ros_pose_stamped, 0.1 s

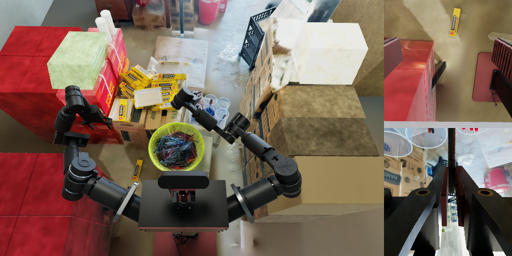R 648 -83 329, 67 -36 -64, 53 84 9, 7. L 379 471 356, 4 1 -100, 3 -100 -1, 86. Camera -197 -10 1442, 47 -2 -88, 0 -100 2
right_pose: {position: {x: 0.6481, y: -0.0835, z: 0.3289}, orientation: {x: 0.270, y: 0.866, z: -0.079, w: 0.414}}
right_gripper: {position: 0.0068}
left_pose: {position: {x: 0.3791, y: 0.4710, z: 0.3560}, orientation: {x: -1.000, y: -0.014, z: -0.022, w: 0.003}}
left_gripper: {position: 0.0856}

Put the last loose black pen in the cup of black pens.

right_pose: {position: {x: 0.6477, y: -0.0832, z: 0.3261}, orientation: {x: 0.269, y: 0.866, z: -0.080, w: 0.413}}
right_gripper: {position: 0.0000}
left_pose: {position: {x: 0.3790, y: 0.4712, z: 0.3560}, orientation: {x: -1.000, y: -0.014, z: -0.022, w: 0.003}}
